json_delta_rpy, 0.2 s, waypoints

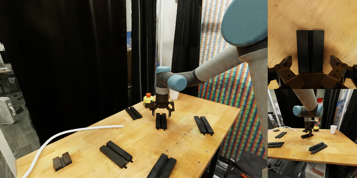R 594 -31 36, 0 0 -100, -71 -71 0, 85. Camera 101 493 477, 78 -52 -34, -57 -82 -4

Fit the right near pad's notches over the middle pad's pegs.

{"arm": {"position": {"x": 1.1, "y": -0.5, "z": 15.8}, "rotation": {"roll": -0.1, "pitch": -0.4, "yaw": 0.0}}}
